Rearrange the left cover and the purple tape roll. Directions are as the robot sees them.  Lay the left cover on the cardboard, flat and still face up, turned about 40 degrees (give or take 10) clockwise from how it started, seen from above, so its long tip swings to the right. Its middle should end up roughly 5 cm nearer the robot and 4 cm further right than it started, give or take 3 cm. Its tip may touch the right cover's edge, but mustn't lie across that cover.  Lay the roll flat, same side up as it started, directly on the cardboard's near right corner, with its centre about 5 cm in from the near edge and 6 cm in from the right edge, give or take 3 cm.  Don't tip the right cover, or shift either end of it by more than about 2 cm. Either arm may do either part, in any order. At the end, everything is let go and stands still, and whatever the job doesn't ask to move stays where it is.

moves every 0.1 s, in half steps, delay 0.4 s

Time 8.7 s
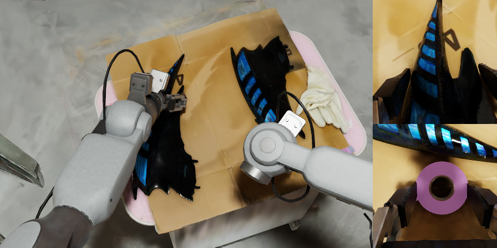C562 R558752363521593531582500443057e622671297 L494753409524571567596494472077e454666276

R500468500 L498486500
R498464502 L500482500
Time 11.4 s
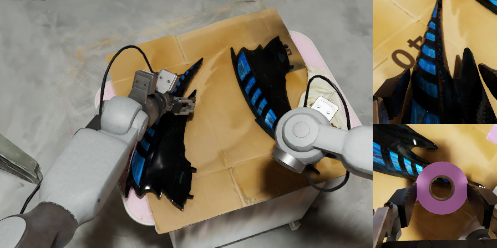C562 R571741364521593531582500443057e636651302 L503748404536570561589493455077e448662277

R548518500 L527506479502522500490
R555520499 L525508481500520502490
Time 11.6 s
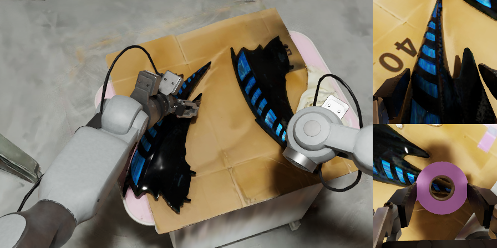C562 R574740364521593531582501443057e638648301 L506747402540570559586493450077e447661277

R534526500 L516512488500516502490
R518530498 L509512493500512502490
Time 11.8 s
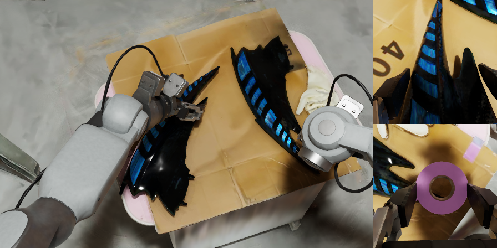C562 R582741364521593531582500443057e643644298 L510747400546571554580494441077e448660278

R512530498 L501516494500510502490
R510524497 L501512496500508502490
